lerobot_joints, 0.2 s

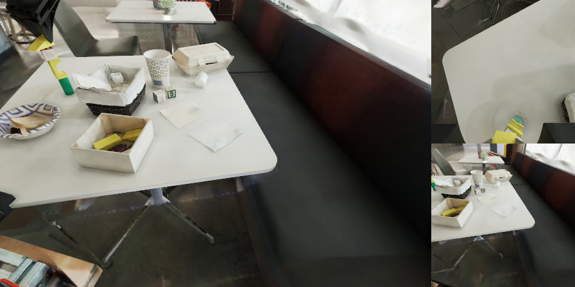R joints 13 111 103 -49 -4 15, 444 128 179, 52 20 -83, 5 -98 -20, 27. Camera -58 -499 391, 71 15 -68, 25 -97 5
{"j1.pos": 13.2, "j2.pos": 110.9, "j3.pos": 103.0, "j4.pos": -49.0, "j5.pos": -4.3, "j6.pos": 14.6, "grip.pos": 36}

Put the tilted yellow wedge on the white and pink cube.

{"j1.pos": 13.1, "j2.pos": 111.0, "j3.pos": 102.9, "j4.pos": -49.1, "j5.pos": -4.3, "j6.pos": 14.7, "grip.pos": 0}
